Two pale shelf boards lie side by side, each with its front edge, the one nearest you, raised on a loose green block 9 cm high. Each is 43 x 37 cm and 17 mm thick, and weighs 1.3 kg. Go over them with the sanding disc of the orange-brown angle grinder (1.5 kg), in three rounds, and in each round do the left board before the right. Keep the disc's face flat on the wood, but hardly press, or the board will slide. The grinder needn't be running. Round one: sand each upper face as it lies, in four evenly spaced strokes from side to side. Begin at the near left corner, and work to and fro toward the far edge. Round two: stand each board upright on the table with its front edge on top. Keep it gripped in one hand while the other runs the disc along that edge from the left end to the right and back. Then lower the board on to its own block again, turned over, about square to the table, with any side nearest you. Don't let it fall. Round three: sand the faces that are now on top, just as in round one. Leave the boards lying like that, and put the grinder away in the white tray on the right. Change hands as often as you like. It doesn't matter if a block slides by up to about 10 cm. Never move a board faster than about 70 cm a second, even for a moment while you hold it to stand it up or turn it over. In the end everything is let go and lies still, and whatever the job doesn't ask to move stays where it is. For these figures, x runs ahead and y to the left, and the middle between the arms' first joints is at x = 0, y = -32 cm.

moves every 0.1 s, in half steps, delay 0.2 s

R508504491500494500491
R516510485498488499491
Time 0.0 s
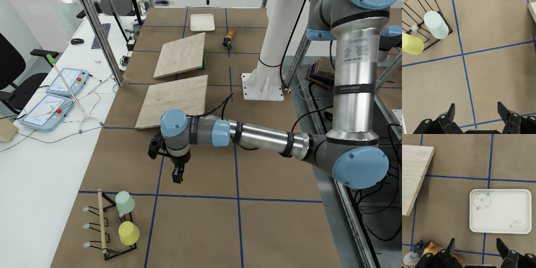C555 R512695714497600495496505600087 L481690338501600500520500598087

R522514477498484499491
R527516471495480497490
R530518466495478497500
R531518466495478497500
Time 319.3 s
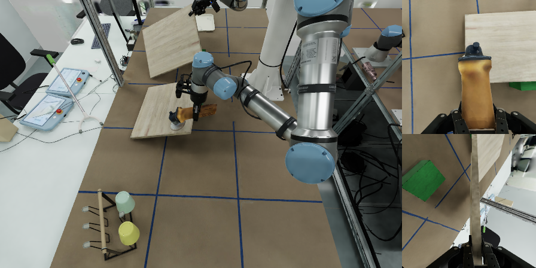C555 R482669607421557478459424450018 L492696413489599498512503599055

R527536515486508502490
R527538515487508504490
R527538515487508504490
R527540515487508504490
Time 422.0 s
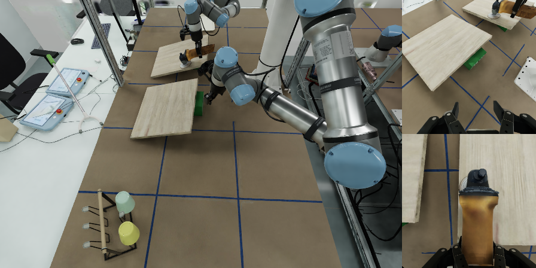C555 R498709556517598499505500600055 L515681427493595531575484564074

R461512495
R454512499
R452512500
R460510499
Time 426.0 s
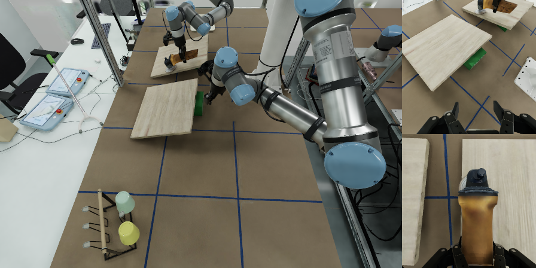C555 R471717556518598499505500600055 L515681427493595531575484564074

R501498510
R501498523
R500500535
R501500546
R501502552
R502502554
R502502554
R502504554
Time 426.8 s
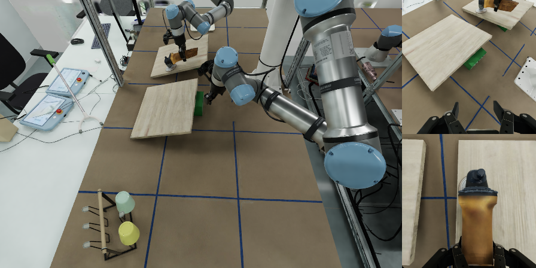C555 R471717561517598499504500600055 L515681427493595531575484564074

R501504546
R501502546
R503502545
R504502549
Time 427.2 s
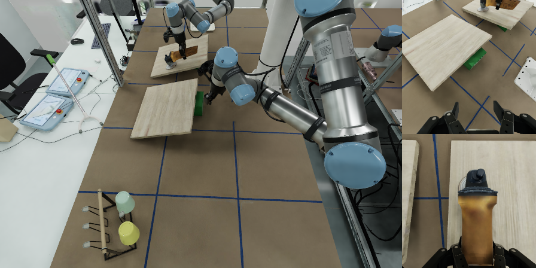C555 R471717567517598499504500600055 L515681427493595531575484564074

R505502551
R505502553
R506502555
R504502555
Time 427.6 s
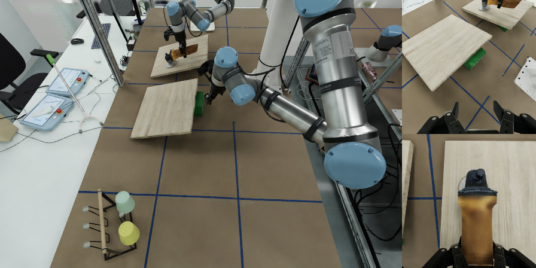C555 R471717572517598499504500600055 L515681427493595531575484564074

R504502555
R504500547
R504500547
R506500546
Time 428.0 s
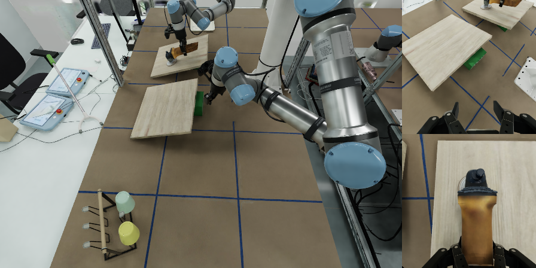C555 R471717578517598499504500600055 L515681427493595531575484564074

R504502549
R505502553
R505502553501500498490
R506502555
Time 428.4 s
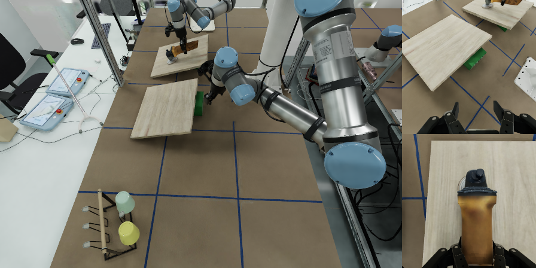C555 R471717583517598499504500600055 L515681427493595531575484564074

R506502555
R506502555
R506502546
R506500546
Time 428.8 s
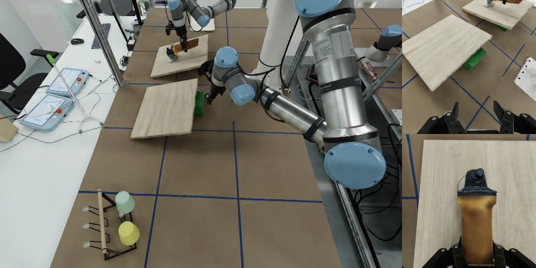C555 R472717589518598499504500600055 L515681427493595531575484564074

R506500546
R504500549
R505502553
R505502553
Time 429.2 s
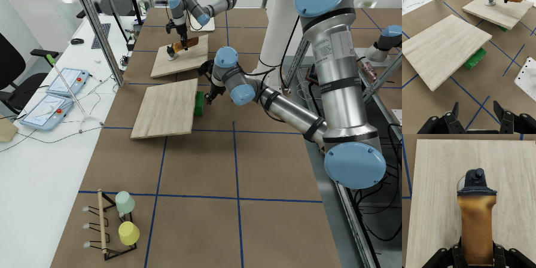C555 R472717594518598499504500600055 L515681427493595531575484564074

R506502555
R506502555
R506500555
R506500546
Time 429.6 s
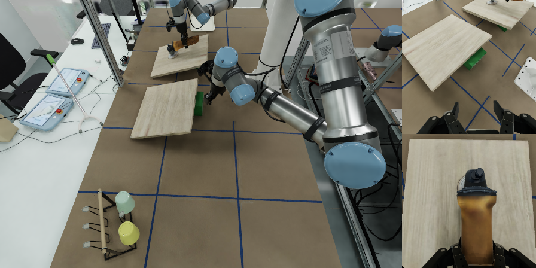C555 R472717600518598500504500600055 L515681427493595531575484564074

R506500546
R506502546
R504502549
R505502551
